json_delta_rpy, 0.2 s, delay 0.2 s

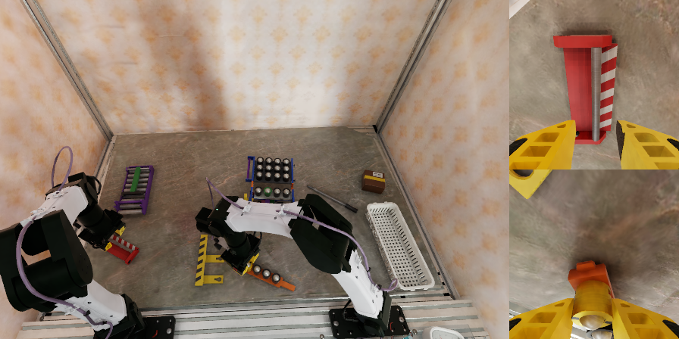R 163 11 32, -18 -20 -96, 75 -66 0, 27. L 245 411 61, 1 0 -100, 88 -47 1, 33. Camera -119 16 833, 62 -4 -78, -5 -100 2

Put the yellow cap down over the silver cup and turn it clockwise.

{"right": {"position": {"x": 0.2, "y": 0.0, "z": -3.0}, "grip": 0.00}, "left": {"grip": 0.34}}
